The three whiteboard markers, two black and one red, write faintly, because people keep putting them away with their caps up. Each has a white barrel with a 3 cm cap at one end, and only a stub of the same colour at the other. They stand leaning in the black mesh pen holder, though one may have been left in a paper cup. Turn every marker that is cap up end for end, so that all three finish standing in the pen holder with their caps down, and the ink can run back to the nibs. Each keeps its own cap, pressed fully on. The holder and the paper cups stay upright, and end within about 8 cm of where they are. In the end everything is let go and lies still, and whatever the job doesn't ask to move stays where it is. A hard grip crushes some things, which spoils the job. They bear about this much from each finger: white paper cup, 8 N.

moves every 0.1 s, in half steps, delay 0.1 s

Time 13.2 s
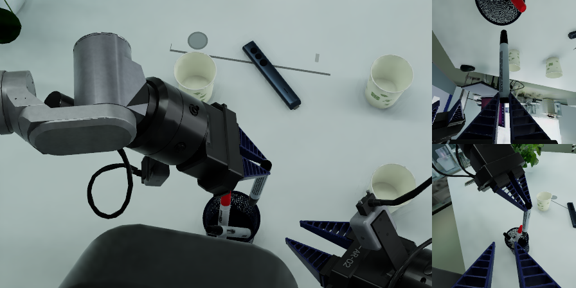C569 R524716302423541548561525575032e603670209 L517722324562579496492511599016e407663312

L507498495512506510490
L504498497507504505490
hold
hold
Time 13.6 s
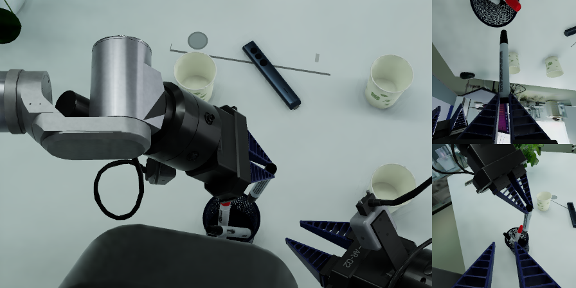C569 R524716302423541548561525575032e603670208 L519722323557582499494505600016e410660313

hold
L496514499
L491528497
L487552494
L485566494
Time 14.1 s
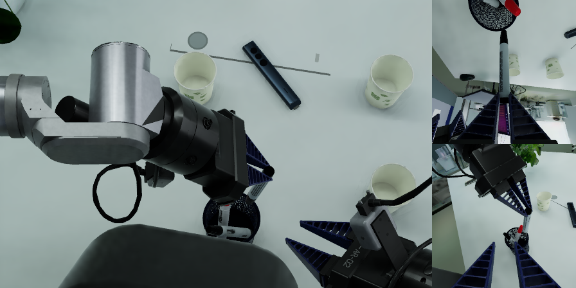C569 R524716302423541548561525575032e603670208 L518726323557582500495504600016e410662313

L487560492
L487560496
L489562498
L487556496
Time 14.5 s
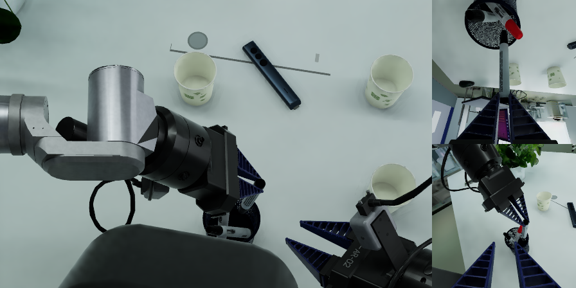C569 R524716302423541548561525575032e603670208 L515738322557582500495504600016e408668311

L491544497
L494538501
L494532499
L494526501
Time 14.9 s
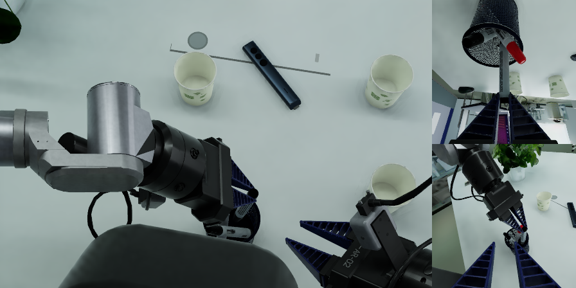C569 R524716302423541548561525575032e603670208 L513746322557582500495504600016e408673309

L496524501
L496520501
L496516499
L498512500
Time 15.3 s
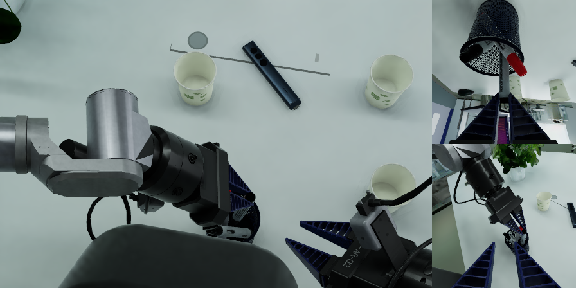C569 R524716302423541548561525575032e603670208 L513751321557582500495504600016e408675309

L498514500
L498516500
L496516501
L498508500502500500514
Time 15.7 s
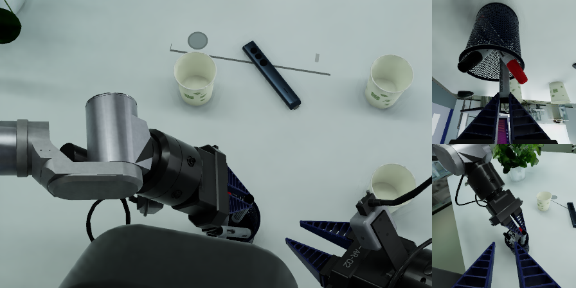C569 R524716302423541548561525575032e603670208 L512753321557582500495504600016e408677308

L500502502502500500514
L500500498500500498511
hold
hold
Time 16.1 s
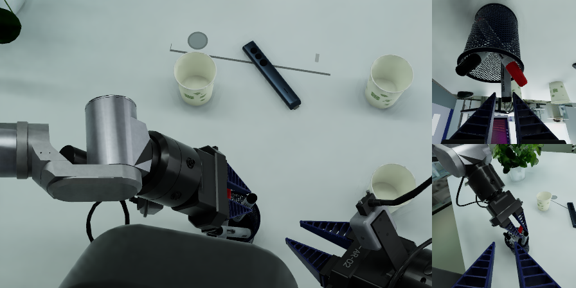C569 R524716302423541548561525575032e603670208 L512754321558582500495503600028e407677308

hold
hold
R500500500500500500507 L498492500
R500500500500500500507 L494482499
L487470496499498506500
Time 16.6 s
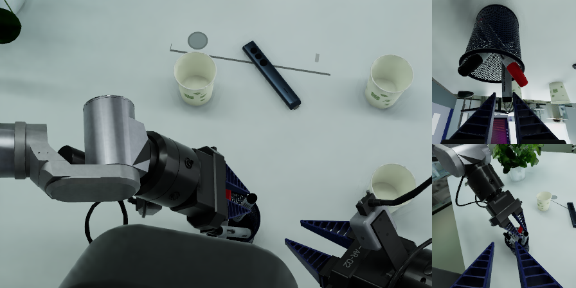C569 R524716302423541548561525575036e603670208 L512753321558582500495504600028e407676308

L481464495500496510500
L478470487501494518500
L470484481501492528500
L475490474499492533500
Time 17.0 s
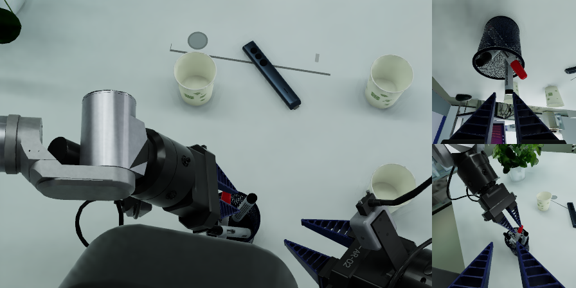C569 R524716302423541548561525575038e603670208 L506748319548588502489504599028e407672309

L475494474499490533500
L488496486499494520500
Re495510497 L488498490499496518500
Re495512495 L482500489500492524500
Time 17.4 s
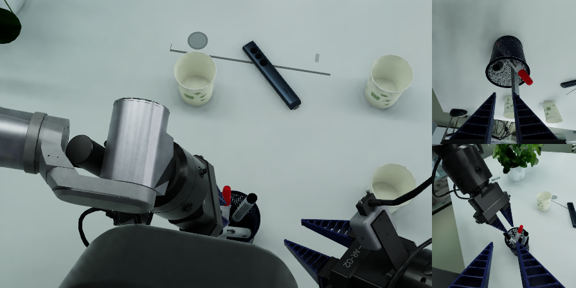C569 R524716302423541548561525575038e602671208 L502747315530595503482503598028e414668313

L488498490499494520500
L490498491499494516500
L487500496501494516500
L491498493501496516500e536470510
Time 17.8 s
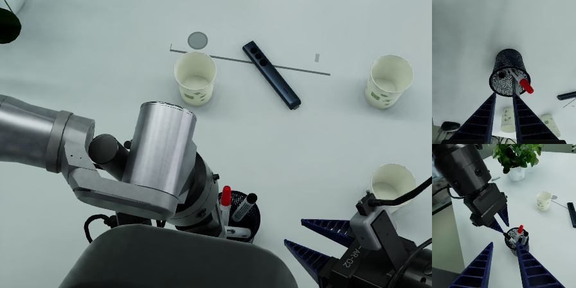C569 R524716302423541548561525575038e602672208 L499747312516599503477501597028e420666315

L491500495500494514500e536464510
L496498501502496510500
L496500499500498510500
L491500497500496510500
